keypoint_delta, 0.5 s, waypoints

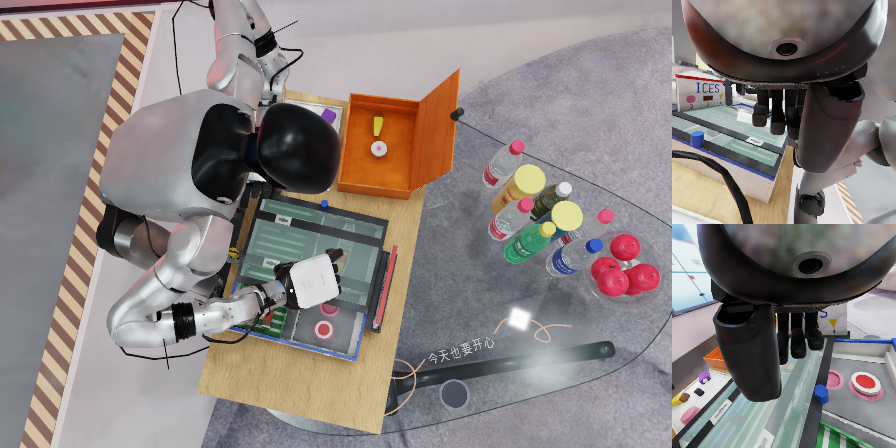R -43 1174 250, -9 88 47, 95 -6 30, 55, tips 8 74 203, -10 184 199, -14 78 131, -32 79 122, -52 87 115. L -187 1170 388, -62 76 -20, 6 30 95, 29, tips -57 -95 195, -71 -170 185, -50 -79 119, -66 -79 108, -83 -83 96. Camera 1457, 0 96 27, 100 0 0

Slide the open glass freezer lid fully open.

R500514478517514476511515464t500499500i500500500l500500500 L500500500500502504499498495t499499500i500501500m500500500
